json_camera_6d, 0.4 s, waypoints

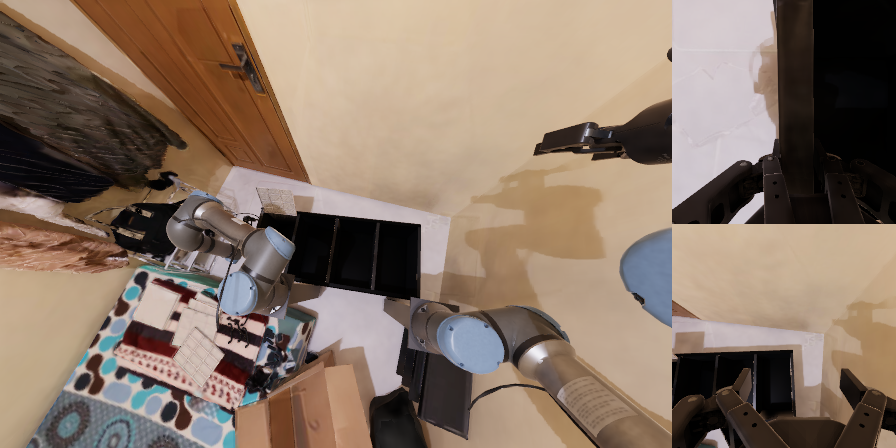R 420 -132 346, 16 -17 97, 98 15 -14, 88. L -588 65 1425, 12 16 98, 98 11 -14, 32. Camera 1598, -10 -33 -94
{"right": {"position": [0.420, -0.132, 0.346], "rotation": [0.119, -0.974, -0.191, 0.979, 0.147, -0.140], "gripper": 0.088}, "left": {"position": [-0.588, 0.065, 1.425], "rotation": [0.134, -0.981, 0.140, 0.984, 0.115, -0.137], "gripper": 0.032}}

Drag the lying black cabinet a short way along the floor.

{"right": {"position": [0.420, -0.132, 0.346], "rotation": [0.119, -0.974, -0.191, 0.979, 0.147, -0.140], "gripper": 0.088}, "left": {"position": [-0.587, 0.062, 1.426], "rotation": [0.133, -0.981, 0.139, 0.983, 0.112, -0.146], "gripper": 0.027}}
